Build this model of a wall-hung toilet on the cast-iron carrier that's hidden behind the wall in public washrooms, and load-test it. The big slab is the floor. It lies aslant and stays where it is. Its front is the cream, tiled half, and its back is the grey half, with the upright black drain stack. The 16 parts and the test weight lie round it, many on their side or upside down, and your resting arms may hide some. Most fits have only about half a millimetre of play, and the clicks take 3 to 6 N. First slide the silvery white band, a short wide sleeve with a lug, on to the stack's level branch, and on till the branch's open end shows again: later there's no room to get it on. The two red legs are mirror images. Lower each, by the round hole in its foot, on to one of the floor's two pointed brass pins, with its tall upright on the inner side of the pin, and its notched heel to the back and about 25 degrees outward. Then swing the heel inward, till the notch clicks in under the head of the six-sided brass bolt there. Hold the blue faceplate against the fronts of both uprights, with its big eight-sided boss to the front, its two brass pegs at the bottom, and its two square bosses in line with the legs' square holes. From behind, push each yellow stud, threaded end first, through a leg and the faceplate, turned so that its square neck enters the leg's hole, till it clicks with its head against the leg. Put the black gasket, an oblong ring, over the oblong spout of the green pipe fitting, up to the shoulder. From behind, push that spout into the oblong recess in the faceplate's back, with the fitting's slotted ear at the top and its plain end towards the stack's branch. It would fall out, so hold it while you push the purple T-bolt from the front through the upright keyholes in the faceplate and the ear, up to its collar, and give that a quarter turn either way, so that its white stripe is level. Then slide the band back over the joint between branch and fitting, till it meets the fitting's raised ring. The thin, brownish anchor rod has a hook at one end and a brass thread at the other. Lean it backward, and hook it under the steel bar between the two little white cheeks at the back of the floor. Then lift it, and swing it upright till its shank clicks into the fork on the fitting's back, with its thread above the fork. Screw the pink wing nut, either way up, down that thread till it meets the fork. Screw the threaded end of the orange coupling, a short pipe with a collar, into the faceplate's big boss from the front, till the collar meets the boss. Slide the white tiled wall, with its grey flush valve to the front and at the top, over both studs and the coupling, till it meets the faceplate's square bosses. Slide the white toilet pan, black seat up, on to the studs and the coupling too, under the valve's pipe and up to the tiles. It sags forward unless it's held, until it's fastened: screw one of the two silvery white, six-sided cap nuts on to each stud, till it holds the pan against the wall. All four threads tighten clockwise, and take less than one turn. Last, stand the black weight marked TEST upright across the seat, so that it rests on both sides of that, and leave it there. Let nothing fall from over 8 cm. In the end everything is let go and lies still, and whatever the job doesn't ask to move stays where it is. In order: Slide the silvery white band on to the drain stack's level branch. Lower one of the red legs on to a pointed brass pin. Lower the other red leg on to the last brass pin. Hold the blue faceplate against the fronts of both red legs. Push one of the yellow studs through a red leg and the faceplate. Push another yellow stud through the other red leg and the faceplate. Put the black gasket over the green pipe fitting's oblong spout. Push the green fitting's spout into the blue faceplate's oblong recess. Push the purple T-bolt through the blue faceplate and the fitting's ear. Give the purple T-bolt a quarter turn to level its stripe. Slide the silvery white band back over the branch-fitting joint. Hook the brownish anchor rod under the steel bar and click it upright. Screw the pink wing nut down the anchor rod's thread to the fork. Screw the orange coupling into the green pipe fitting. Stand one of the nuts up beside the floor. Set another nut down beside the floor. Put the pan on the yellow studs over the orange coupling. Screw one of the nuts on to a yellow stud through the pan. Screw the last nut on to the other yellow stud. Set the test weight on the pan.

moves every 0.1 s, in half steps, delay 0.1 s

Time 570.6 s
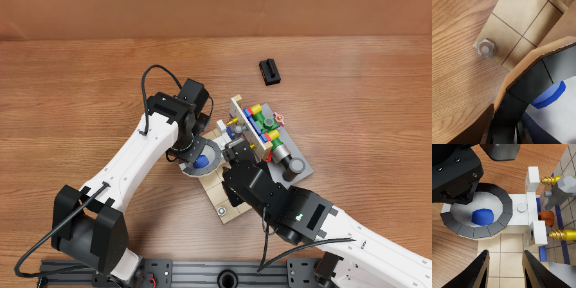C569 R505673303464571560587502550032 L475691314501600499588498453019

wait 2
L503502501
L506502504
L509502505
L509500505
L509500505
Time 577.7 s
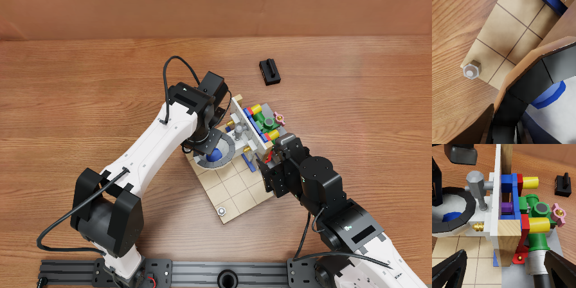C569 R529674311460556572587500549073 L484691319501600499588498453019

R505548496488498497500
R507544492488498497500
R507542490489500496500
R505540491490500498500
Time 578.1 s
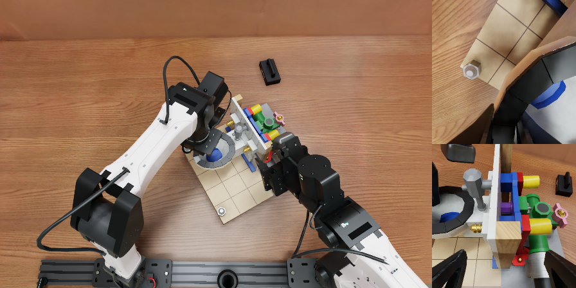C569 R529675312460556572587500549073 L484691319501600499588498453019

R507542490489500496500
R505532491490500498500
R502518495
R501510497
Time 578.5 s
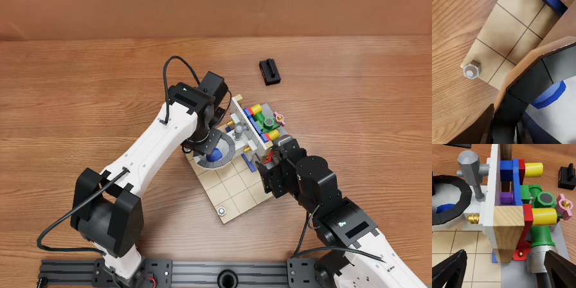C569 R530679311460559570587501549073 L484691319501600499588498453019

R501506497
R502504499
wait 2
R498510505
R493516514
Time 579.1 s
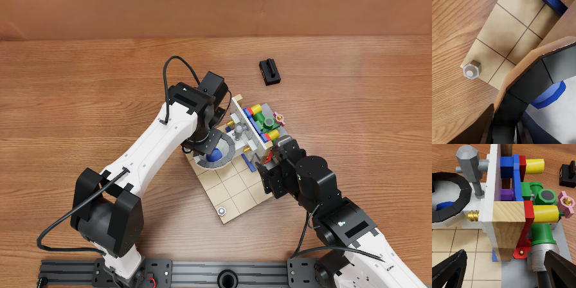C569 R530680311460560569587501549073 L484691319501600499588498453019

R489520520
R489518520499498498500
R489518520
R488512521
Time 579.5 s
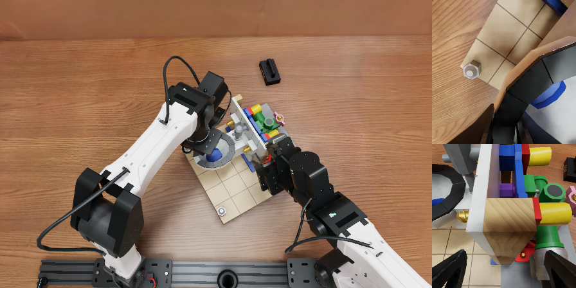C569 R528685314461562568587501549073 L484691319501600499588499453019

R491506515
R492506512
R491504515
R491506515
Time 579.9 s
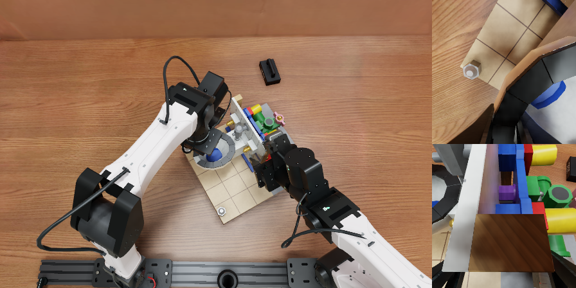C569 R527687316461563567587502549073 L484691319501600499588499453019

R494506511
R494504511
R493504514
R492504512
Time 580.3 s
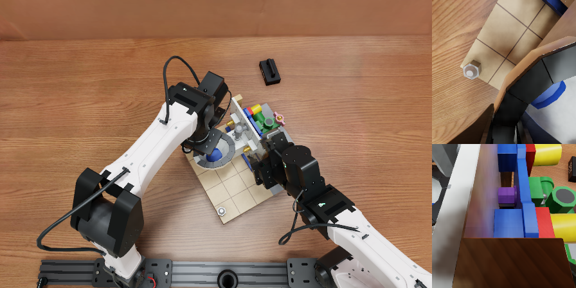C569 R526689318461563567587502549073 L484691319501600499588499453019

R495502509
R498500505
R497500503
hold
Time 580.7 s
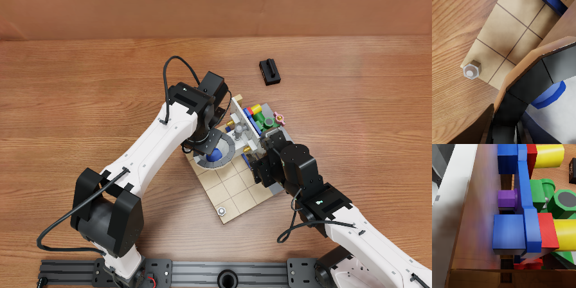C569 R525689319461562568587501549073 L484691319501600499588499453019

hold
hold
hold
hold
hold
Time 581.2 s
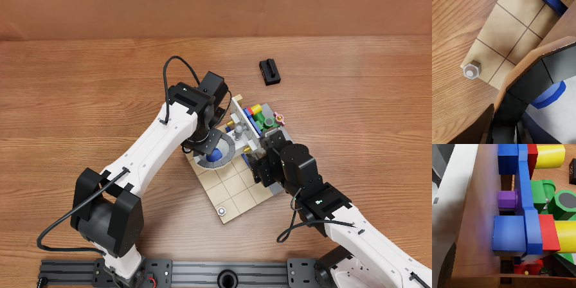C569 R525689319460562568587501550073 L484691319501600499588499453019

R499498503
R499496503
R499494503501500502494
R499492503501502502494
R499492503501502502491
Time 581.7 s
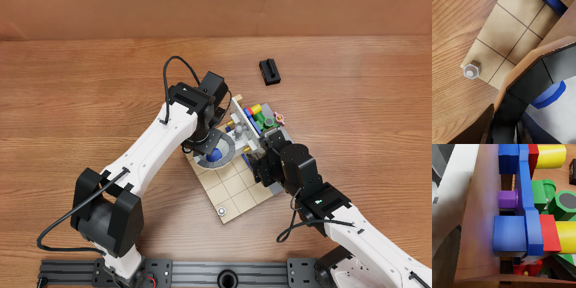C569 R525689319461562568587500550070 L484691319501600499588499453019

R499492503501502502494
R499492503
R499492503
R499492503
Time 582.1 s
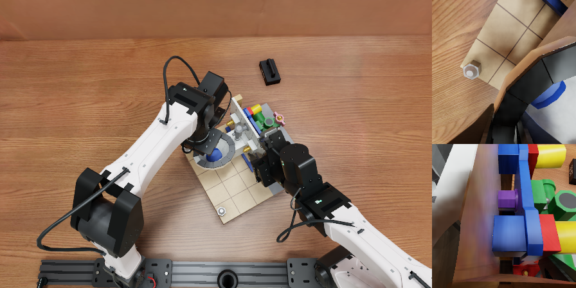C569 R525690319461562568587500550063 L484691319501600499588499453019

R499492503
R499492503501500502494
R499492503501500502494
R499492503
R499492503
R499492503
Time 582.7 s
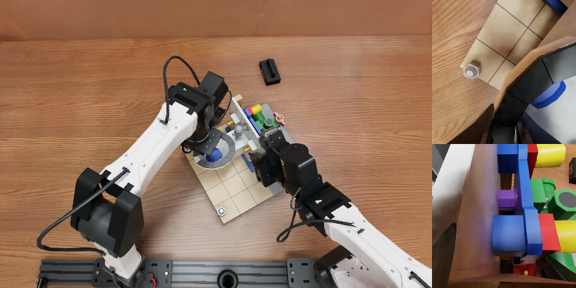C569 R525690319461562568587501550058 L484691319501600499588499453019

R499492503
R499492503503500501494
R499492503503500501494
R499494503503500501488
R499494503503500501494
R499494503503500501494
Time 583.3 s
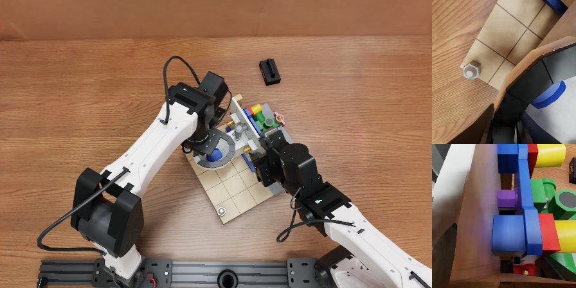C569 R525690319461562568587501550057 L484691319501600499588498453019

R499494503503500501494
R499494503503500501504
R499494503
R499494503
R499494503
R499494503
R499494503
R499494503
R499494503
R499494503
R499496503
R499496503
R499496503
R498496501
R499496503 L501500502
R499496503
R498496501
R498496501 L501500502500500500516
R498496501 L501500502500500500516
R498496501 L500500500500500500513
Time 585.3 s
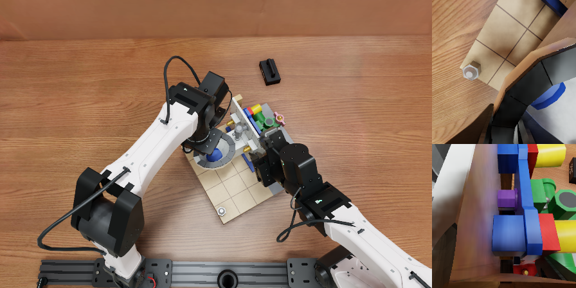C569 R525690319461562568587501550057 L485691319501600499588499453027

R498496501 L489494494
R498496501 L487490495
L488490497
L492474497
L494456496
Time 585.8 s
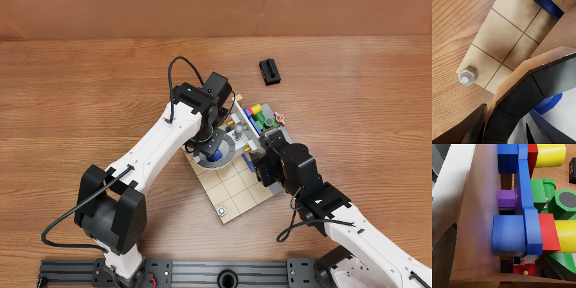C569 R525690319461562568587501550057 L485692319501600499588499452033

L495436504
L495426509505498498500
L495446509505498498500
L497470508505498498500
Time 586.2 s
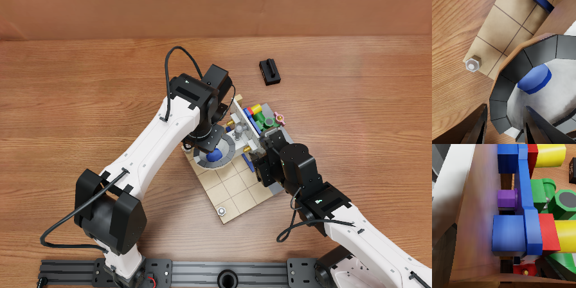C569 R525690319461562568587501550057 L485683319500600498588499452033

L493490503
L492492501
L493492503
L493492503
L495492502
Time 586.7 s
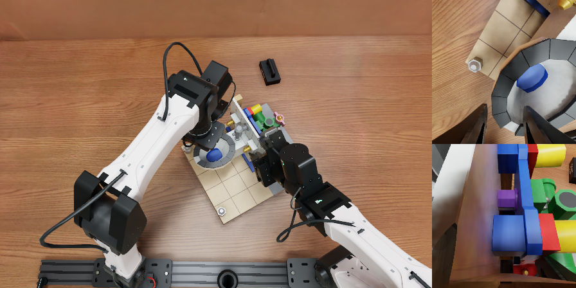C569 R525690319461562568587501550057 L485682319501600499588499453033

L496492502
L498492501
L498494501
L498496501
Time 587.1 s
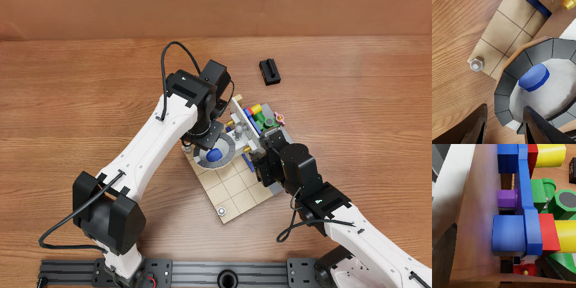C569 R525690319461562568587501550057 L484681319501600499588499453033

hold
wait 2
L500490500495486494500
L499480498489472490500
L500478500485460487500
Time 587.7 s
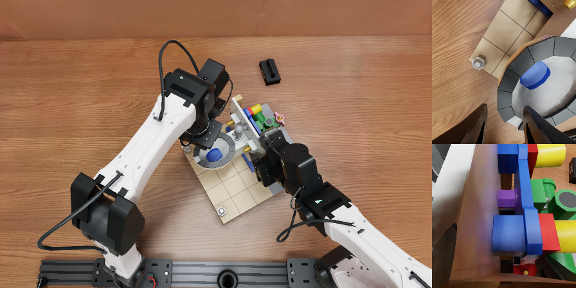C569 R525690319461562568587501550057 L483679319501600499590499456033

L504484500482454484500
L504498498477452482500
L502508499476452480500
L500518500474452481500
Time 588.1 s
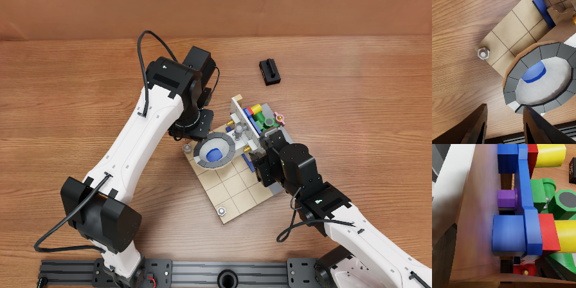C569 R525690319461562568587501550057 L480674319508600496597491477033

L499520498472452482500
L497524497469452481500
L495528498469452481500
L492534497468452482505
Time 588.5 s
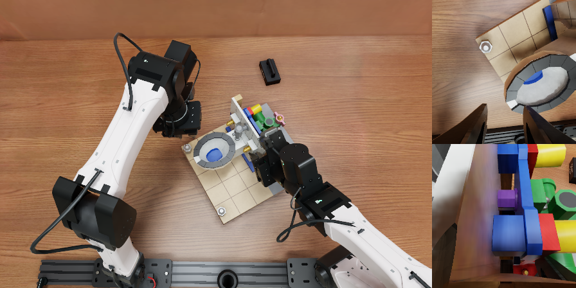C569 R525690319461562568587501550057 L477673320518598492598482502033

L490540493464454483505
L490546492461454482500
L488550492461454482500
L488552492461454482500
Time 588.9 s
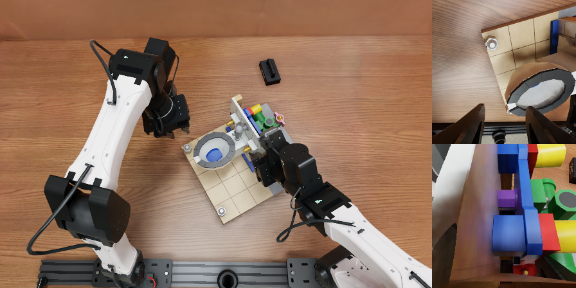C569 R525690319461562568587501550057 L473674320528595488593476528038

L489552494463454482500
L489554496465454481505
L489556496465452481505
L491556495464452479500
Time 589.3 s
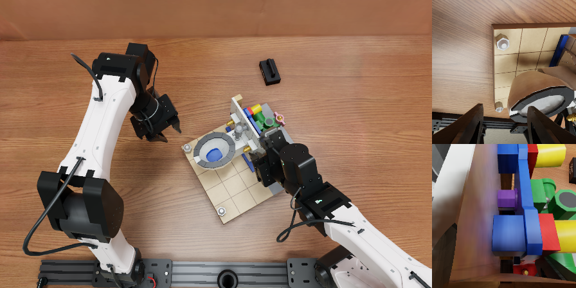C569 R525690319461562568587501550057 L468678321538592486582474552041

L491554495464452479500
L493552494466452478500
L496554495466452478500
L499554494466452478500
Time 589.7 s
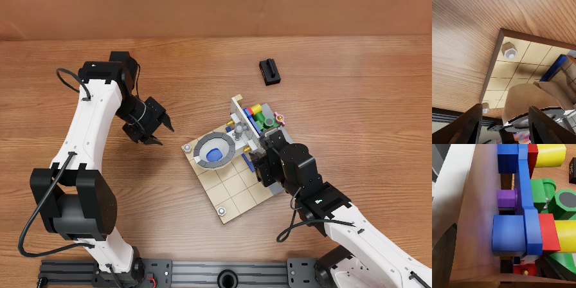C569 R525690319461562568587501550057 L464683322548587488564475572042

L501552493465452476500
L503550492465452476500
L505548491465452476500
L511548491465452476500
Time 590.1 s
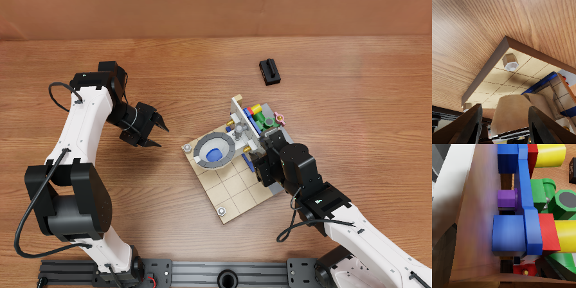C569 R525690319461562568587501550057 L462687323555583492546478586042

L516546491465450476500
L519542489467452475500
L520536486468454477500
L521526484473464479500
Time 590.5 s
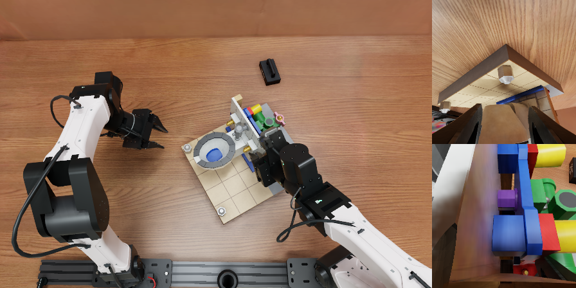C569 R525690319461562568587501550057 L462694324563578499520485597042

L524518485476470480500
L527514486478472481500
L527516486479474483500
L528516483479474483500
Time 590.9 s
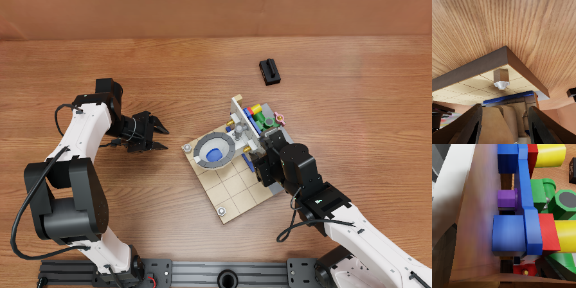C569 R525690319461562568587501550057 L464697325567574504504491600042

L527514481482482484500
L523510479483488486500
L520508480488494488500
L519508483491498489500
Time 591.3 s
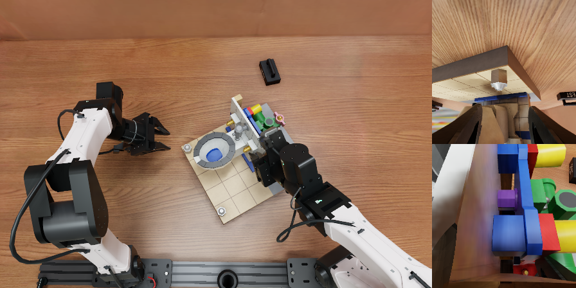C569 R525690319461562568587501550057 L465698325568573507494496600042

L519508483491500491500
L519508483493500490500
L513506485494500492500
L511504491496500495500
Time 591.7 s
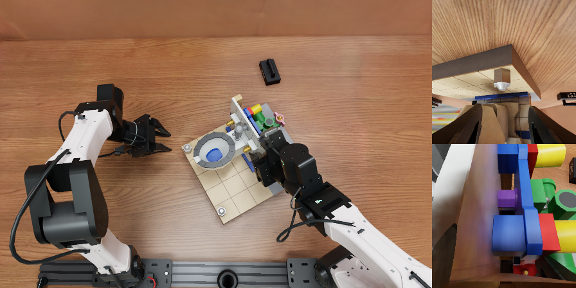C569 R525690319461562568587501550057 L466698324570571506493498600042

L507500497
L505502496
L504502498
hold
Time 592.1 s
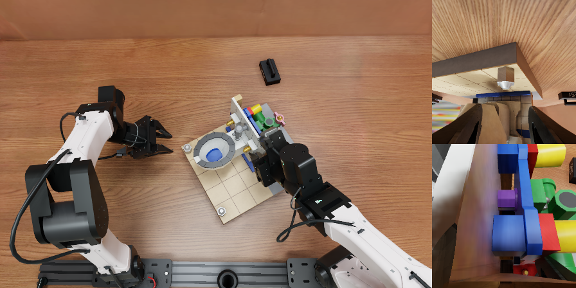C569 R525690319461562568587501550057 L467698323571570506492500600042

hold
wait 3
L512514501501498497508
L523528503503496497508
L531536497498494496500
